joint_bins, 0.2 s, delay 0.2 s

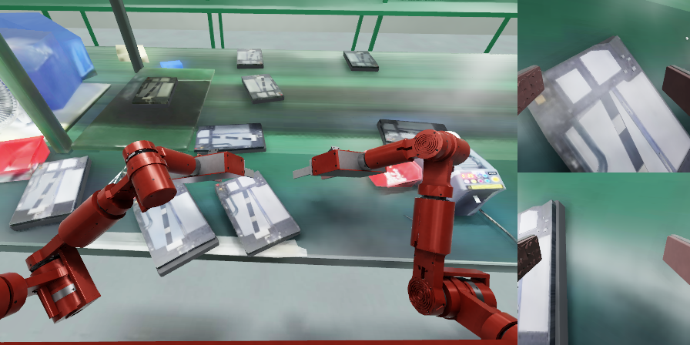R joints 141 -97 -83 -84 20 102 -4, 586 -150 83, 48 49 -73, 32 -87 -37, 94. L joints -127 -95 146 -104 -11 87 -60, 578 63 87, 54 -42 -73, -21 -91 37, 94. Torso joints 528. Base. Head 0 45. Camera 108 0 569, 71 -1 -71, 0 -100 0

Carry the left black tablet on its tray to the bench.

128 128 128 128 128 128 128 255 128 128 128 128 128 128 128 255 128 135 131 128 128 128
